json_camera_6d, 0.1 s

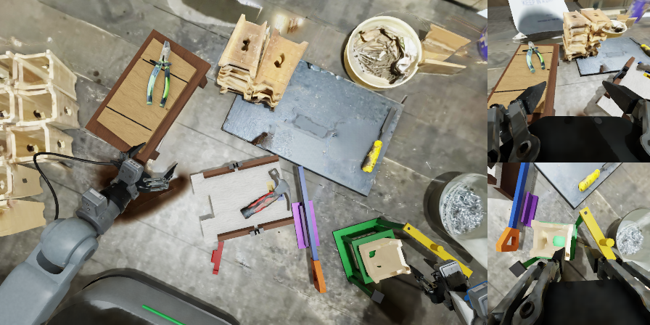R 454 264 755, -5 -19 98, 90 -43 -4, 39. L -218 -25 778, 45 -63 63, 84 54 -6, 101. Camera 1003, 0 -9 -100
{"right": {"position": [0.454, 0.264, 0.755], "rotation": [-0.425, -0.886, -0.189, 0.904, -0.426, -0.036], "gripper": 0.039}, "left": {"position": [-0.218, -0.025, 0.778], "rotation": [0.303, -0.552, -0.777, 0.839, 0.541, -0.057], "gripper": 0.101}}

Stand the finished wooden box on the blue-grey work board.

{"right": {"position": [0.385, 0.292, 0.775], "rotation": [-0.328, -0.892, -0.312, 0.943, -0.330, -0.047], "gripper": 0.040}, "left": {"position": [-0.218, -0.025, 0.778], "rotation": [0.303, -0.552, -0.777, 0.839, 0.541, -0.057], "gripper": 0.101}}
